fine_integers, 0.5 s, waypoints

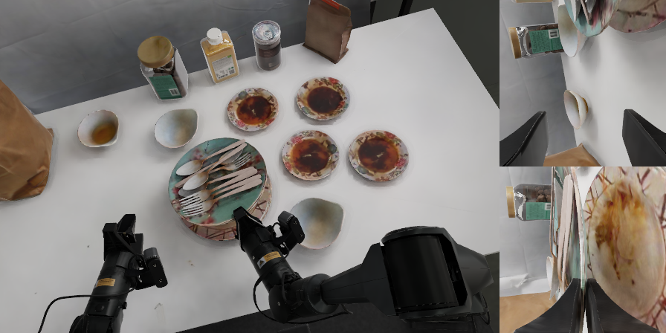R 240 40 106, 89 27 -37, -34 -13 -93, 3. L 252 252 151, 88 -17 -45, -43 13 -89, 50. Camera -19 -13 838, 44 1 -90, -23 -97 -12
23983,4037,10605,-16564,12001,-8481,313,25199,25228,15132,-13655,17381,-10253,4977

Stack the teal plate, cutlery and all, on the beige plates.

23737,3828,6537,-16905,12309,-8102,0,25191,25239,15112,-13661,17388,-10242,5004
